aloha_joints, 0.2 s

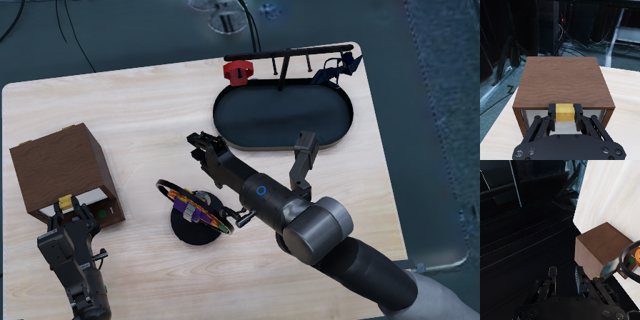R joints 15 23 -40 -131 121 -26 -60, 412 29 286, 69 57 -46, -50 -9 -86, 25. L joints 23 48 35 -122 -33 -10 59, 379 275 151, 94 23 -24, 24 -97 0, 24. Camera 120 -1 1121, 30 -4 -95, -13 -99 0
[0.403, 0.846, 0.608, -2.129, -0.577, -0.176, 1.031, 0.33, 0.259, 0.393, -0.701, -2.281, 2.105, -0.457, -1.040, 0.35]

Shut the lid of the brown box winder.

[0.408, 0.838, 0.606, -2.112, -0.584, -0.172, 1.019, 0.27, 0.259, 0.393, -0.701, -2.281, 2.105, -0.457, -1.040, 0.36]
